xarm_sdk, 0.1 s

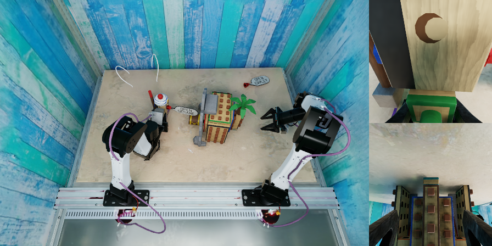R 331 -335 82, 12 71 -69, -99 16 0, 57. L 407 165 52, 96 -18 -22, -19 -98 1, 32. Camera -152 25 943, 49 2 -87, 0 -100 -2
right.set_servo_cartesian([330.6, -334.6, 81.7, 179.9, 46.3, -99.3])
right.set_gripper_position(537)
left.set_servo_cartesian([406.5, 164.6, 51.7, 177.8, -77.3, -8.6])
left.set_gripper_position(297)

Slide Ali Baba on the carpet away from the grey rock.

right.set_servo_cartesian([330.7, -334.4, 81.8, 179.9, 46.3, -99.3])
right.set_gripper_position(542)
left.set_servo_cartesian([409.4, 186.2, 58.6, 181.4, -77.9, -11.4])
left.set_gripper_position(0)
